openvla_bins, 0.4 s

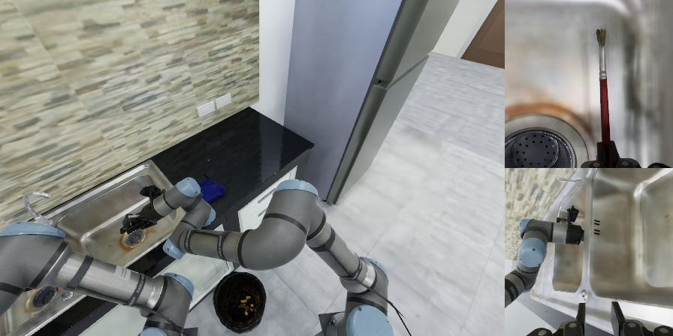R -474 235 825, -83 54 14, 36 32 88, 26. L -887 499 980, 22 52 82, 71 -67 23, 6. Camera 872, -3 -68 -73

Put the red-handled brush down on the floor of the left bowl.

128 128 128 128 128 128 76 129 132 131 128 128 128 0
